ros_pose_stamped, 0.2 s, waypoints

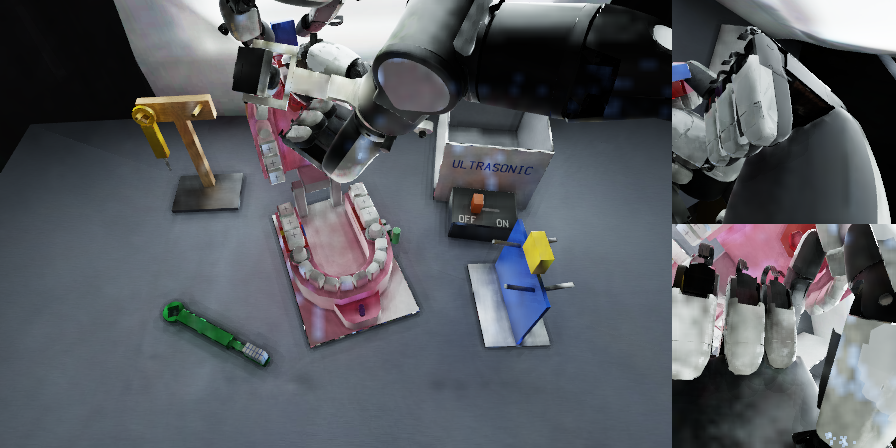R 591 93 207, 96 29 4, -4 -1 100, 18, tips 39 93 68, 40 51 74, 25 72 4, 39 72 -9, 54 69 -26. L 625 106 236, 1 0 -100, 29 -96 0, 23, tips 31 -92 68, 31 -44 70, 17 -69 6, 32 -69 -7, 46 -70 -20. Camera 180 42 485, 59 3 -81, -1 -100 -5
right_pose: {position: {x: 0.5906, y: 0.0925, z: 0.2072}, orientation: {x: 0.414, y: 0.554, z: 0.579, w: 0.431}}
right_gripper: {position: 0.0177}
right_thumb: {thumb_x: 0.0389, thumb_y: 0.0929, thumb_z: 0.0675}
right_index: {index_x: 0.0402, index_y: 0.0511, index_z: 0.0740}
right_middle: {middle_x: 0.0252, middle_y: 0.0724, middle_z: 0.0042}
right_ring: {ring_x: 0.0395, ring_y: 0.0723, ring_z: -0.0086}
right_little: {little_x: 0.0544, little_y: 0.0688, little_z: -0.0257}
left_pose: {position: {x: 0.6253, y: 0.1056, z: 0.2360}, orientation: {x: 0.989, y: 0.149, z: 0.003, w: 0.000}}
left_gripper: {position: 0.0232}
left_thumb: {thumb_x: 0.0312, thumb_y: -0.0922, thumb_z: 0.0681}
left_index: {index_x: 0.0312, index_y: -0.0438, index_z: 0.0698}
left_middle: {middle_x: 0.0174, middle_y: -0.0688, middle_z: 0.0059}
left_ring: {ring_x: 0.0315, ring_y: -0.0690, ring_z: -0.0075}
left_little: {little_x: 0.0459, little_y: -0.0697, little_z: -0.0203}

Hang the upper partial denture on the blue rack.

right_pose: {position: {x: 0.5901, y: 0.0925, z: 0.2068}, orientation: {x: 0.415, y: 0.553, z: 0.581, w: 0.430}}
right_gripper: {position: 0.0000}
right_thumb: {thumb_x: 0.0389, thumb_y: 0.0898, thumb_z: 0.0667}
right_index: {index_x: 0.0401, index_y: 0.0540, index_z: 0.0728}
left_pose: {position: {x: 0.6244, y: 0.1053, z: 0.2363}, orientation: {x: 0.989, y: 0.149, z: 0.000, w: -0.001}}
left_gripper: {position: 0.0000}
left_thumb: {thumb_x: 0.0305, thumb_y: -0.0934, thumb_z: 0.0683}
left_index: {index_x: 0.0311, index_y: -0.0449, index_z: 0.0694}
